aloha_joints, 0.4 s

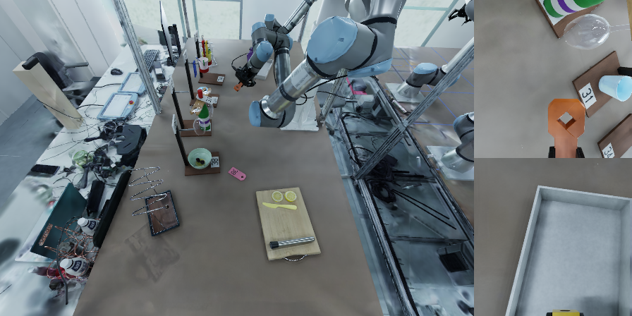R joints 42 -124 95 -2 124 -14, 214 -652 81, 4 34 -94, 99 -12 0, 24. L joints -26 -155 -101 93 94 47, 401 16 274, 33 -40 -85, 74 -44 50, 22. Camera 403 1107 996, 1 -59 -80, -100 -4 2
[-0.458, -2.702, -1.756, 1.630, 1.643, 0.821, 0.25, 0.730, -2.172, 1.659, -0.031, 2.165, -0.237, 0.28]

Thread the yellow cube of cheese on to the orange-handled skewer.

[-0.458, -2.702, -1.756, 1.630, 1.643, 0.821, 0.00, 0.999, -2.250, 1.792, -0.219, 2.385, -0.435, 0.00]
